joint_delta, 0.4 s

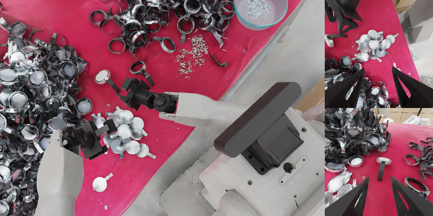R joints -2 -11 38 97 -19 -28 -21, 565 50 89, 84 28 -46, 32 -95 1, 53. L joints 53 69 -76 -111 7 20 66, 450 235 183, -10 -33 -94, -96 28 0, 67. Camera 157 208 1398, 18 -16 -97, -68 -73 -1

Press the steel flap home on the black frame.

R499499499499498504506501 L500500500500500500500501
